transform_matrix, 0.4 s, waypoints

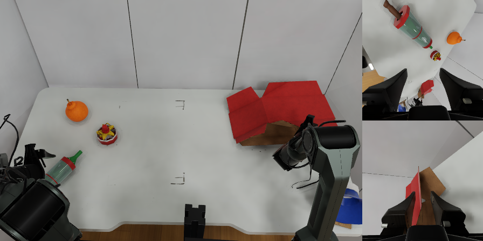R 409 -423 107, 70 -62 -36, -43 4 -90, 36. L 211 390 162, 57 -25 -78, 82 21 53, 78. Camera -235 9 980, 62 1 -79, 2 -100 0
right matrix: -0.570 -0.429 0.701 0.409 -0.787 0.040 -0.616 -0.423 0.237 -0.902 -0.360 0.107; gripper: 0.036
left matrix: -0.029 0.819 0.573 0.211 0.945 0.209 -0.251 0.390 -0.325 0.535 -0.780 0.162; gripper: 0.078

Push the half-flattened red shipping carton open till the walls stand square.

right matrix: -0.586 -0.377 0.717 0.434 -0.768 -0.026 -0.640 -0.445 0.260 -0.926 -0.275 0.104; gripper: 0.035
left matrix: -0.030 0.821 0.570 0.211 0.950 0.201 -0.239 0.394 -0.311 0.534 -0.786 0.162
